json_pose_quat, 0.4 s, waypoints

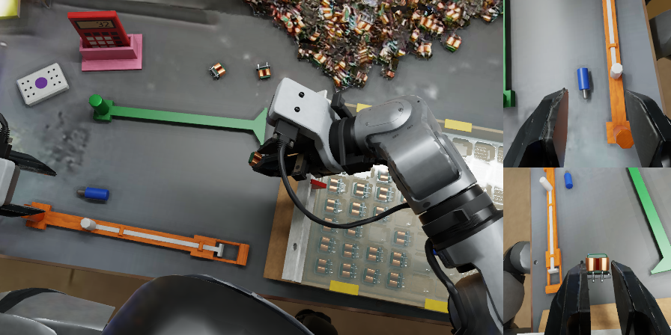R 242 77 121, -37 68 -64, 93 20 -32, 18. L 85 297 99, 24 -62 -75, -96 -25 -11, 41. Camera 100 17 724, 20 11 -97, 47 -88 0
{"right": {"position": [0.242, 0.077, 0.121], "rotation": [0.405, -0.620, -0.659, -0.134], "gripper": 0.018}, "left": {"position": [0.085, 0.297, 0.099], "rotation": [0.176, 0.727, -0.588, 0.309], "gripper": 0.041}}

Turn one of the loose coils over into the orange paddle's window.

{"right": {"position": [0.243, 0.080, 0.111], "rotation": [0.349, -0.616, -0.693, -0.134], "gripper": 0.004}, "left": {"position": [0.065, 0.321, 0.085], "rotation": [0.161, 0.756, -0.585, 0.245], "gripper": 0.042}}
